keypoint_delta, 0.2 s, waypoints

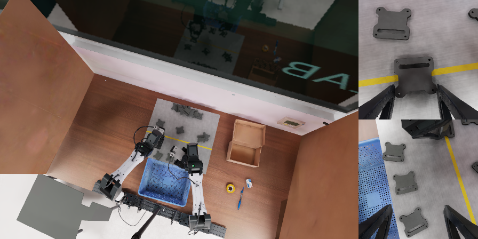R -20 1257 130, -47 84 28, 50 -1 86, 63. L -148 1330 256, 19 86 47, 91 2 -41, 49. Camera 1475, -1 96 27, 100 1 0

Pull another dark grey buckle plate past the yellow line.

R547490479507499557566502516 L446481492505492489593495470
